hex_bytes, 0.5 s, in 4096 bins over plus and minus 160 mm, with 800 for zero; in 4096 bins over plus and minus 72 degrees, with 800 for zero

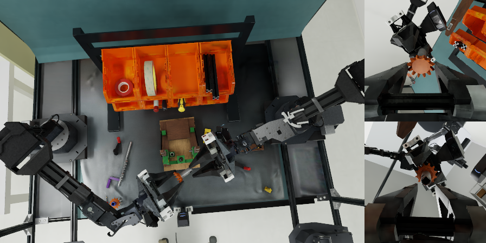R 36 746 25, -88 12 -45, 44 51 -74, 25. L -19 749 -3, 83 11 55, -53 46 71, 39. Camera 1043, 0 98 22, 100 0 0

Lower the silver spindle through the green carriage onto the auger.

7E8BC34B06307D64D00196F97A290264FA01987FFF
